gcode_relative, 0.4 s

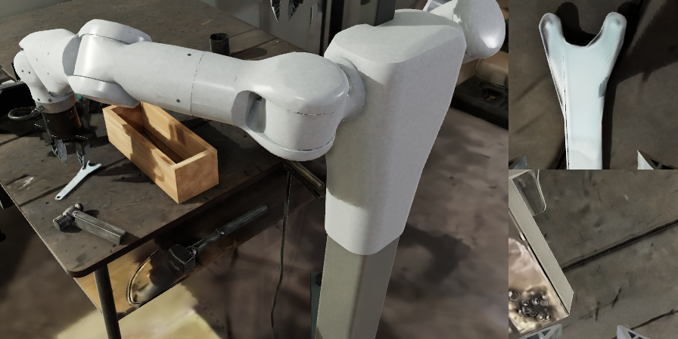R 471 -213 588, 16 -7 -98, 42 91 1, 23. L 522 364 386, 0 0 -100, -89 -46 0, 47. Camera -446 660 1107, 60 -51 -62, -65 -76 0

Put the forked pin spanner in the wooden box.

T1 G91 G1 X0.0 Y0.0 Z0.0 A0.0 B0.0 C0.0 S22.7
T2 G91 G1 X0.3 Y0.6 Z-23.2 A0.0 B0.0 C0.0 S47.8
